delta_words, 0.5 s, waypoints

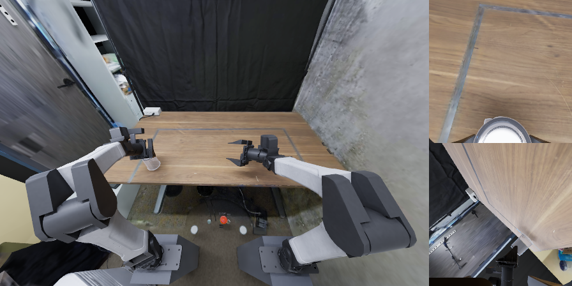R 69 465 384, -75 40 53, -11 71 -69, 74. L -383 543 412, -2 74 67, 100 -5 9, 66. Camera 642, -1 73 69, 100 1 0

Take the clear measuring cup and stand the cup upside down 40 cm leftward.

R right 0 tipaway 0 close 1 L left 9 down 3 away 8 tipaway 2 tipleft 2 close 12
